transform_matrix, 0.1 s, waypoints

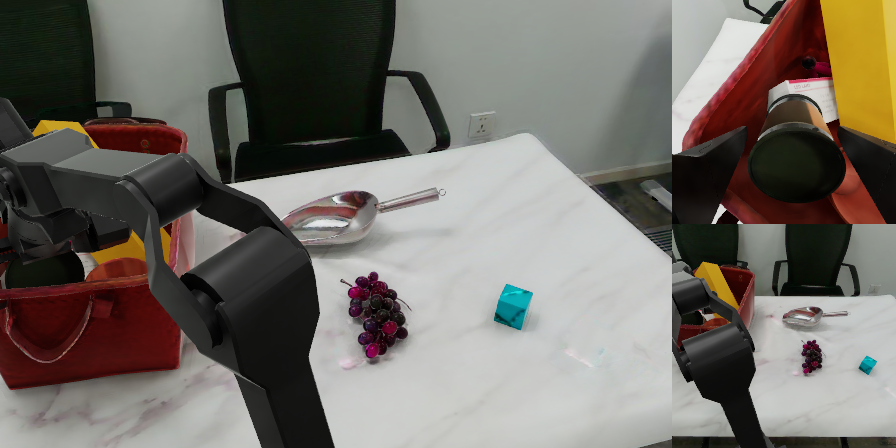R 486 101 163, 63 8 -77, 0 -99 -10, 84. Camera -173 142 642, 65 -46 -61, -58 -81 0
matrix: 0.779 0.005 0.627 0.486 -0.060 -0.995 0.082 0.101 0.624 -0.102 -0.775 0.163; gripper: 0.084

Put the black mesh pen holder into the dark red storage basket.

matrix: 0.782 0.014 0.623 0.461 -0.050 -0.995 0.085 0.097 0.621 -0.098 -0.778 0.213; gripper: 0.086
